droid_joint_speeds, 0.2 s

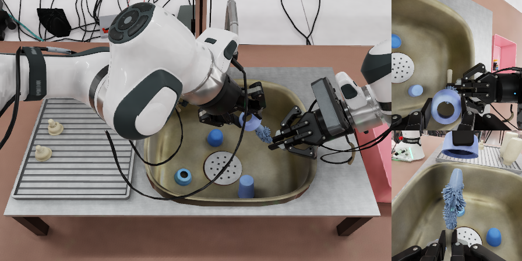R joints 31 -1 -7 -140 77 128 -136, 407 -170 221, -6 82 -57, 98 16 12, 12. L joints -39 13 -18 -110 -13 155 -51, 403 -96 326, 19 -55 -81, 5 -82 57, 44. Camera -1 7 873, 56 1 -83, 2 -100 0

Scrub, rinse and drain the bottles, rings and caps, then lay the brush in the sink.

[-0.01, 0.01, 0.01, 0.01, 0.00, 0.00, 0.00, 1.00, 0.00, 0.00, 0.00, 0.00, 0.00, 0.00, 0.00, 0.96]
